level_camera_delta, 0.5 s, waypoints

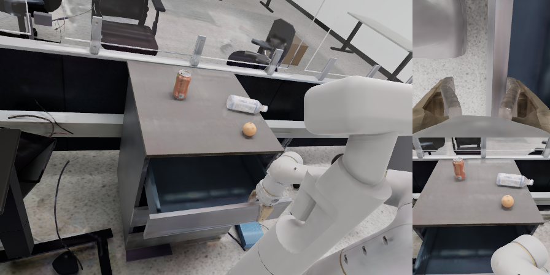R 451 828 604, 0 100 0, -31 0 95, 67. Camera 700, 19 64 75, 96 -29 0

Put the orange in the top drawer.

R496453513500500500499
